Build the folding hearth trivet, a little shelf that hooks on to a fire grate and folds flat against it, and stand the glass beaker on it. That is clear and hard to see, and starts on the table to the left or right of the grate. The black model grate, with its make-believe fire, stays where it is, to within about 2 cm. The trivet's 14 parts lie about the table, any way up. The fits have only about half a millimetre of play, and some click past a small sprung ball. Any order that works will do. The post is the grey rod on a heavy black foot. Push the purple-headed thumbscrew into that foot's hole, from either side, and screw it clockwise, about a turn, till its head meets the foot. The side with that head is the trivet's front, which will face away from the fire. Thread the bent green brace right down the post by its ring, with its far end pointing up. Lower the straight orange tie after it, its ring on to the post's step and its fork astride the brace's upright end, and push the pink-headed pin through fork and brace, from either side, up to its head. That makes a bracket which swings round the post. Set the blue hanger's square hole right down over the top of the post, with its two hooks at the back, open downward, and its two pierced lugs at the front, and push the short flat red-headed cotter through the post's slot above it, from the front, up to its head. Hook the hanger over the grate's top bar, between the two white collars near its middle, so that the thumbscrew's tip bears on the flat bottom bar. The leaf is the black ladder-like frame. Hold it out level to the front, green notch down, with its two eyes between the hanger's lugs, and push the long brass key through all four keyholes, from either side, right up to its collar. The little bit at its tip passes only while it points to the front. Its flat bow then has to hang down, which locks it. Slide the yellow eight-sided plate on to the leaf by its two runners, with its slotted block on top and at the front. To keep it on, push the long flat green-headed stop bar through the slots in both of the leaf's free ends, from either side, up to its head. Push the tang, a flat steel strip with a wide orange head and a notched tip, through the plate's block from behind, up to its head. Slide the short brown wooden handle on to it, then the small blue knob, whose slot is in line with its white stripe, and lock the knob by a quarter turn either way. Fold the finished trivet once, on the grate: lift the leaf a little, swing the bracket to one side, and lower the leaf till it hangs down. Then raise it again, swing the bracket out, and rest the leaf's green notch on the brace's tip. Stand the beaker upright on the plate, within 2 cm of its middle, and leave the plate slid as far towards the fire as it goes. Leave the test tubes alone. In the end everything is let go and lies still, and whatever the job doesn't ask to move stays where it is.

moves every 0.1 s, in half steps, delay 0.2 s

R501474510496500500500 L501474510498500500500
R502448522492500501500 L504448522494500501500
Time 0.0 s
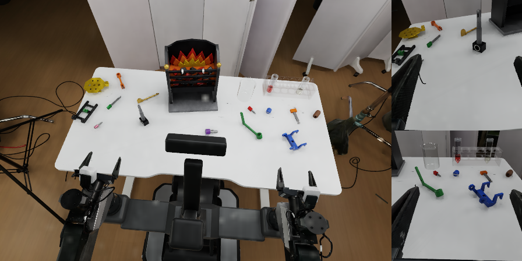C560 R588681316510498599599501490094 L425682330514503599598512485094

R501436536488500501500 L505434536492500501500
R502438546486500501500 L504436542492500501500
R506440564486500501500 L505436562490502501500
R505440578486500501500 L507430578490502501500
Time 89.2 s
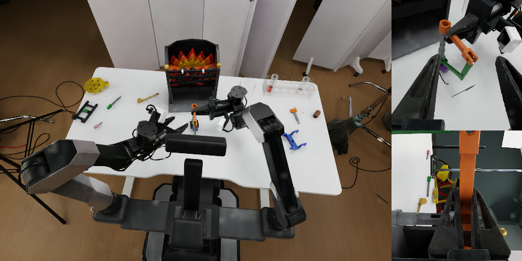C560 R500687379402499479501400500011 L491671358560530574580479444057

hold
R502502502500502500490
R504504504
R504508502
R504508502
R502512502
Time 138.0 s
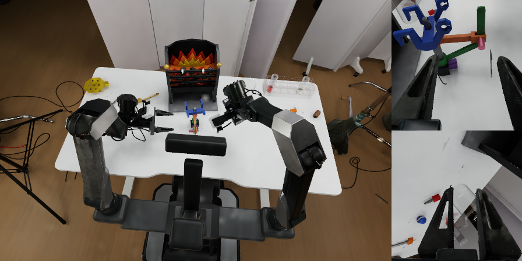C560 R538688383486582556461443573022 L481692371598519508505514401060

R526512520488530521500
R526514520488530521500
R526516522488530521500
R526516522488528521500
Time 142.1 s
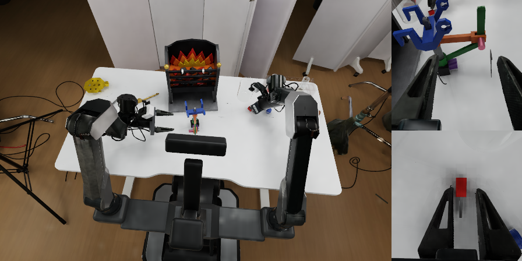C560 R571720410470586541580500559022 L481692371598519508505514401060

R492516505
R492516505
R492516505
R496508504
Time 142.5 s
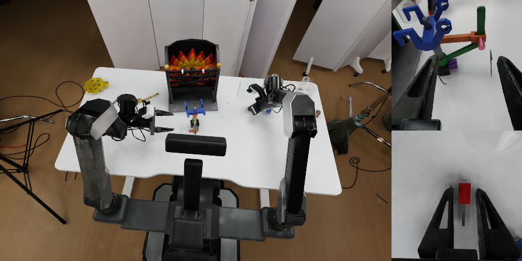C560 R570723411470586540580500560022 L481692371598519508505514401060

R498502502
R498500502502500500477
R498500502502500500477
R498500500500500500489
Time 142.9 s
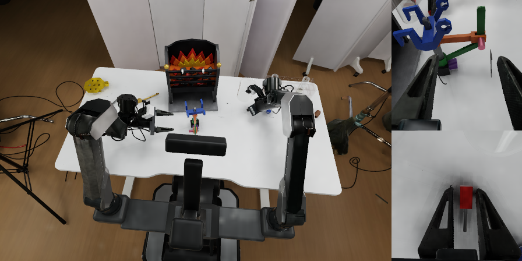C560 R570724412469586541580500560011 L481692371598519508505514401060

R498500498500498498490
R498500498500498500490
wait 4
R501484492500492500490
R503466484500486500490
R501474468500476500490
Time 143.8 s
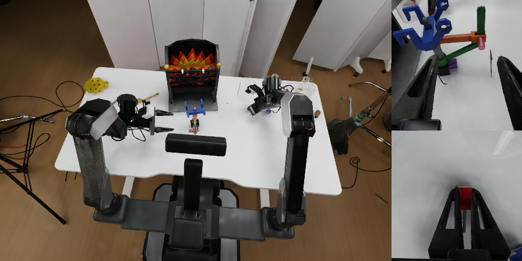C560 R569724410468587538577500564011 L481692371598519508505514401060

R501482464502468502490
R498494456500464502490
R498500452498464502490
R498500452498464502490
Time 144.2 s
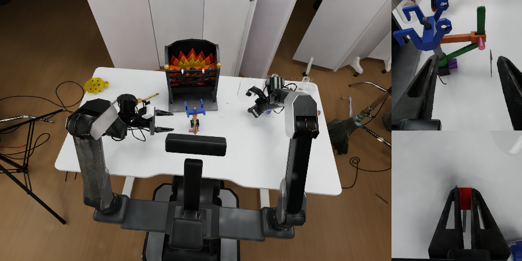C560 R568720404460586532562499579011 L481692371598519508505514401060

R500494456498464500490
R500494458500466500490
R498492460500466502490
R498492460500464502490
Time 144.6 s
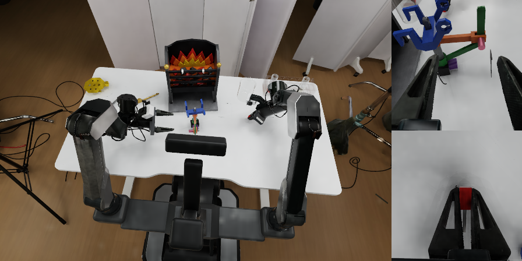C560 R567721394453586519538500593011 L481692371598519508505514401060

R498496458498464502490
R496498460500464502490
R496500458500464500490
R496498458498464500490
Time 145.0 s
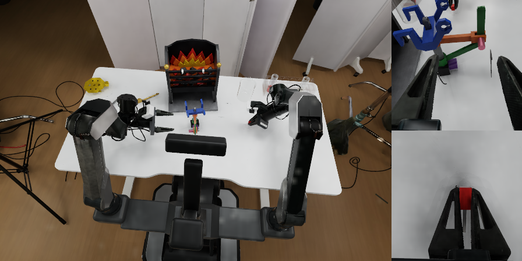C560 R566720385449586506511499599011 L481692371598519508505514401060

R494498458498464500490
R494498458498464500490
R494500458498464500490
R496500474500478500490
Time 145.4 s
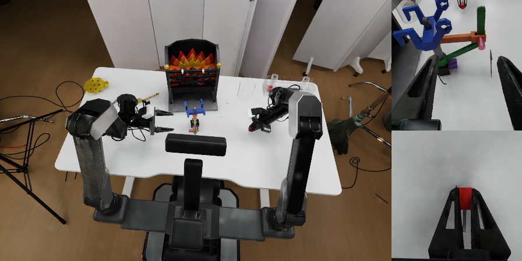C560 R565719375449586491481500598011 L481692371598519508505514401060

R496500480500482500490
R498500476500480500490
R496498474498482500490
R496498478498486500490
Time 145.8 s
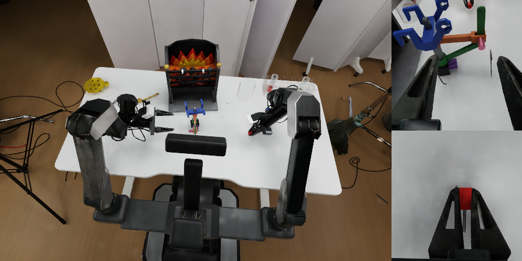C560 R565719372451586485468499595011 L481692371598519508505514401060

R499506484498488500490
R499512488498492500490
R499514490498494500490
R499516490498492498490
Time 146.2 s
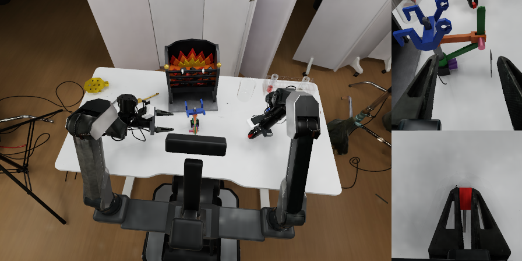C560 R564719369452585480461499592011 L481692371598519508505514401060

R499514494500494498490
R498508496
R498504498
hold
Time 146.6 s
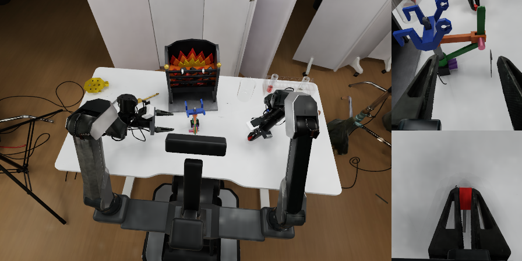C560 R564722367453586478458499591011 L481692371598519508505514401060

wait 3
R500504498
R498508498
R498510498
R498510498
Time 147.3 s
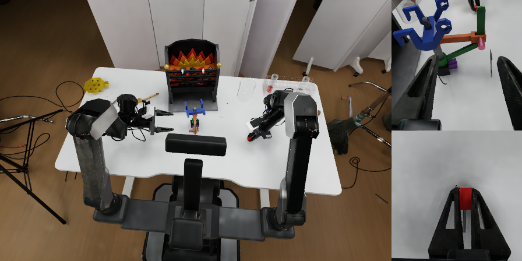C560 R564723367453586479457499590011 L481692371598519508505514401060

R500508498
hold
hold
hold
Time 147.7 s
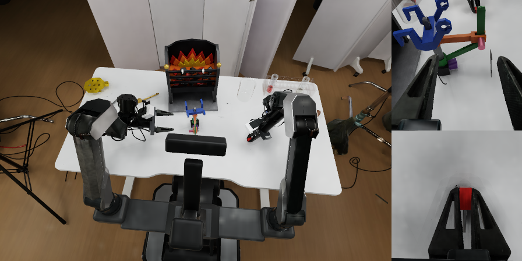C560 R564724367453586478457499590011 L481692371598519508505514401060

hold
R500500500500500500517 L505520512494504503486
R500498500500500500517 L510542523490510505486
R513478507500500500514 L526548540488512505478
R523458512 L538546549486512505485
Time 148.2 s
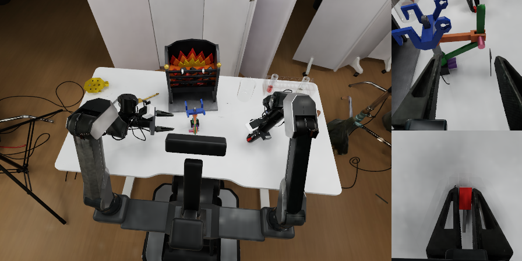C560 R564723367453585478457500590026 L482697374598521503501510401044

R524456518 L538532541492512503492
R513474513509502489500 L541530536492510503500
R503486506512500481500 L548532540492508503500
R494488499512498481500 L545530536494508503500
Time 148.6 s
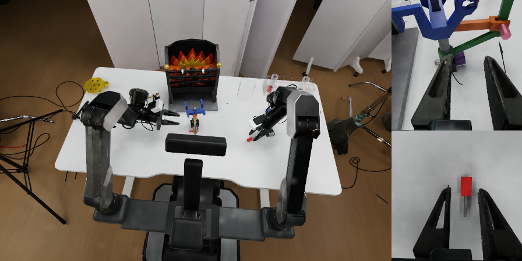C560 R567719369456587478458501591027 L488702381597524496495504400033

R492490497514498479500 L543528528494506503500
R492496497514500475500 L538522525496506502500
R490494495512498479500 L534518519496504502500
R490494495514496477500 L519512510
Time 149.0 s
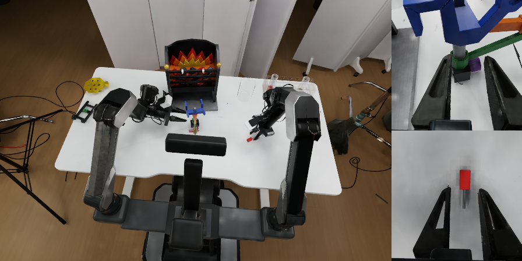C560 R567718368471595486458501591027 L496707387597525491491501400033

R492496495515498469500 L508506501
R485496493517498466500 L504504500
R483494493519496466500 L502502500
R485496493519496466500
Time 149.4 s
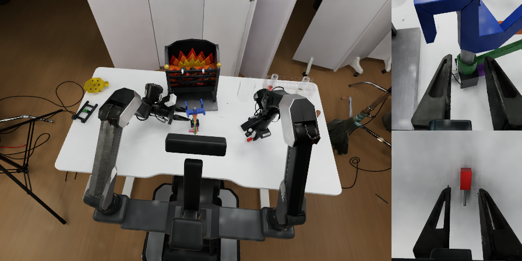C560 R566718368492600495458501591027 L498708388596525490490500400033

R485496493517498466500
R485498493517498466500
R485498493517496466500
R485498491515496467500
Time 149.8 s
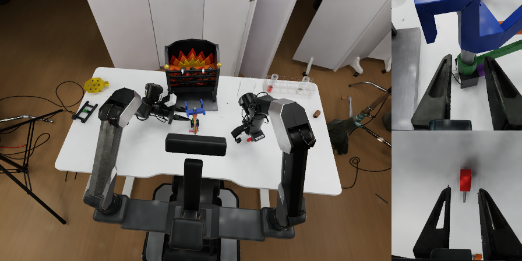C560 R564718367517598507459501591027 L498708388596525490490500400033

R485498491515496465500
R486498495513496469500
R486500495510496475500
R492502497505498488500
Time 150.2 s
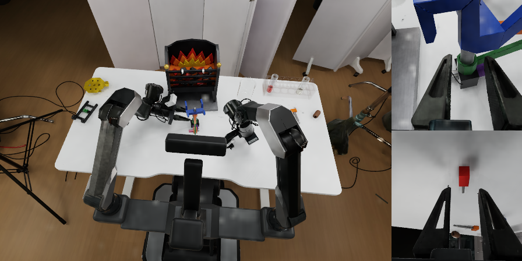C560 R562717366542589520458499591027 L498708388596525490490500400033

R496502498
hold
hold
hold
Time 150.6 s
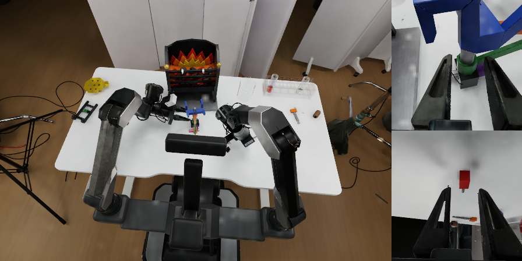C560 R561718366544587522457500590027 L498708388596525490490500400033

R508508503
R514518505
R518520504500502498500
R516518503
R512516503
R510514501
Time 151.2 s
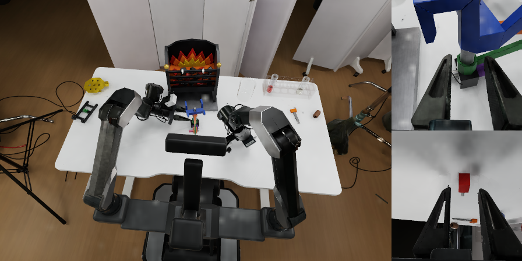C560 R563720367545587522457499590027 L498708388596525490490500400033

R510514501
R510516501
R510516503
R508510501
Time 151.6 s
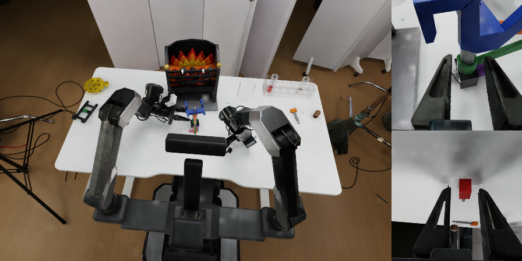C560 R564723368545587522457499590027 L498708388596525490490500400033

R504504500
R502500500500500500472
R502500500500500500472
R502500500500500500486
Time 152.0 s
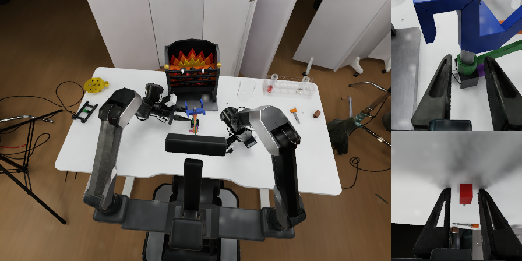C560 R565724368545587522458499591015 L498708388596525490490500400033

R502500500500500500490
R502500500500500500490
R502500500500500500490
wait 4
R489472507500496502490
R477442516502492504490
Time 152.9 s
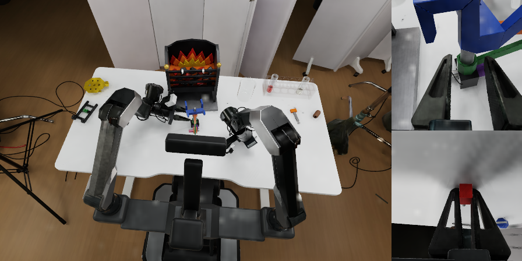C560 R566724367546587521457501590011 L498708388596525490490500400033

R455414538509484507490
R438398550511478509490
R432392546511472509490
R433390540511470509490
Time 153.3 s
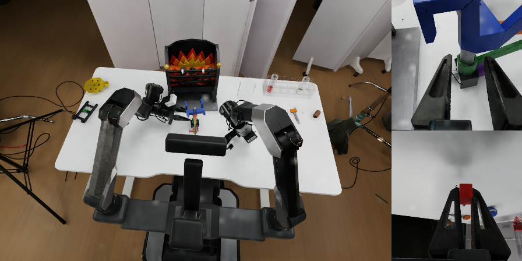C560 R559709373541587527447498585011 L498708388596525490490500400033

R432386528511466509490
R432386520513464509490
R432396508511462507490
R434404502508460505490
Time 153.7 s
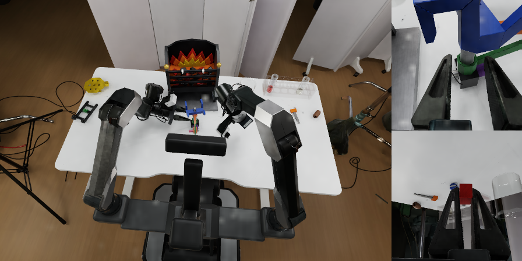C560 R549691378531587538431493572011 L498708388596525490490500400033

R436426498508460503490
R435444496506460503490
R433466494504460500490
R431476496504460500490
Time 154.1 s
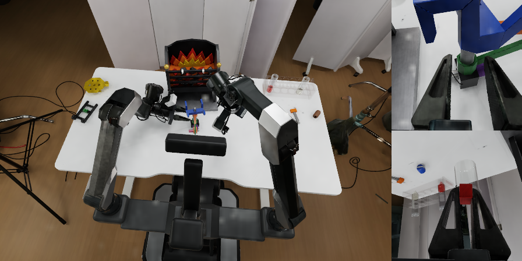C560 R538676377517586548414489550011 L498708388596525490490500400033

R427498494502458498490
R429514496500460496490
R429530496499462494490
R429542496497464494490
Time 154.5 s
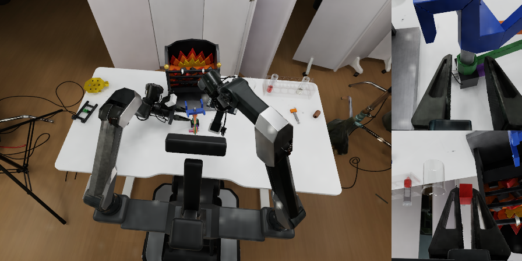C560 R524675377504585553402492520011 L498708388596525490490500400033

R449534496498474496490
R457540496498478496490
R457546496497478494490
R457546492497478494490
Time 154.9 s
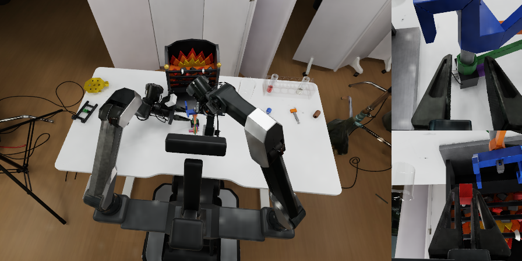C560 R514682377497585552400495502011 L498708388596525490490500400033

R465538493498482496490
R475532494498488498490
R479526494498490498490
R481524494498492498490
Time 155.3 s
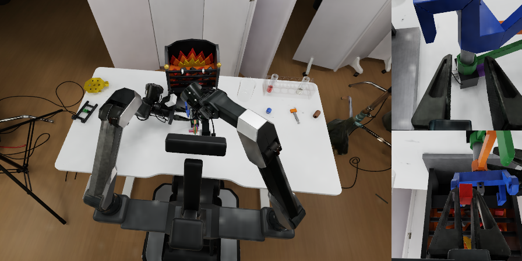C560 R509689377494586551400498492011 L498708388596525490490500400033

R483520493500492498490
R486516495500492498490
R488514495500494498490
R486514495498494500490
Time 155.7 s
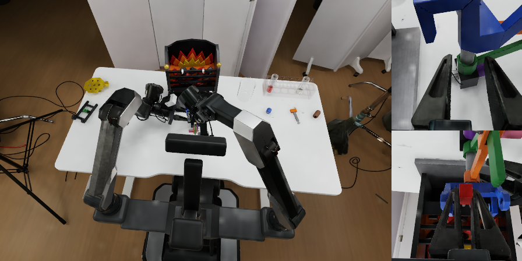C560 R507693376493586550401500487011 L498708388596525490490500400033

R486516495498494500490
R490512495
R492506495
R494502497
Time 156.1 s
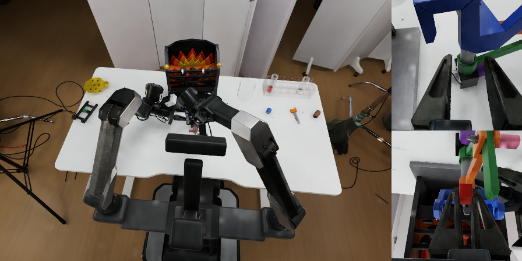C560 R506695376492587549401500484011 L498708388596525490490500400033

R494500499
R494500499
R494500499
R494500499
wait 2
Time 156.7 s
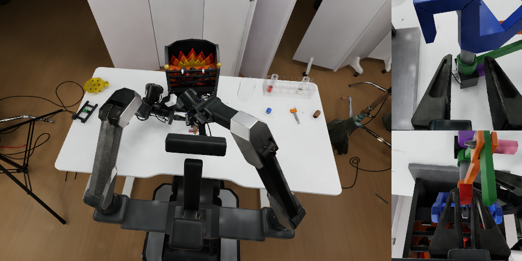C560 R505696375492587549401500484011 L498708388596525490490500400033

hold
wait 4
L512504497
L522508494502502500500
L525510492
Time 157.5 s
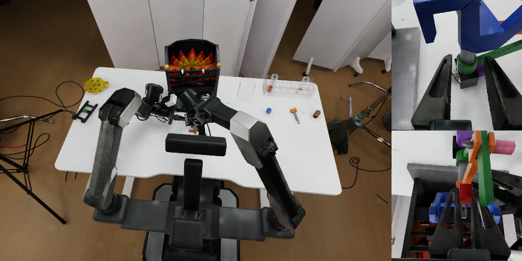C560 R505695375492587549401500484011 L499708389596525491491499400033

L516510495
L512506497
L514504499
L516504499
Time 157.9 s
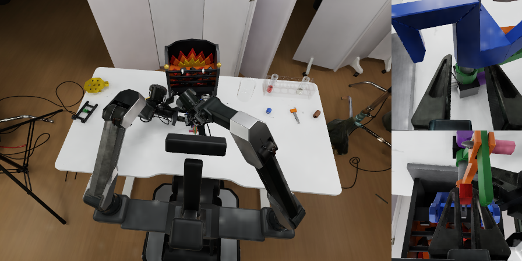C560 R505695375492587549401500484011 L502709388596525490489501401033

L516504499
L514502499
L508500499
hold
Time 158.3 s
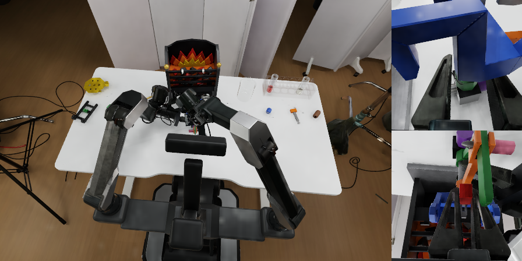C560 R505695375492587549401500484011 L505710387596525490489500401033

L500500502502500498467
L500500502502500498467
L500502500500500500482
L500502500500500500484
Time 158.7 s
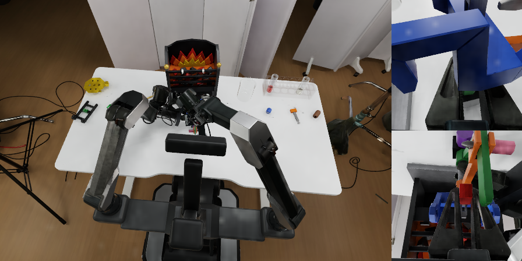C560 R505695375492587549401500484011 L506710387596525490489501401017

L500502500500500500484
L500502500500500500484
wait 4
R501498506502502500490
R499498512502506500490
R499498512
R501500512
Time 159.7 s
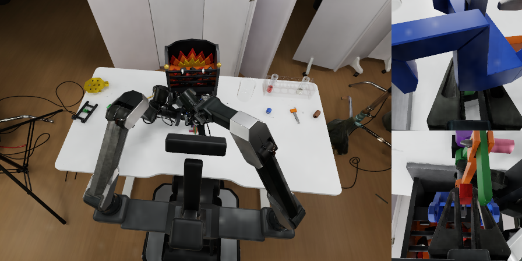C560 R504695376492586550401499485011 L506710387596525490489501401017

R503500512
R503500510
R503500510
R503500510
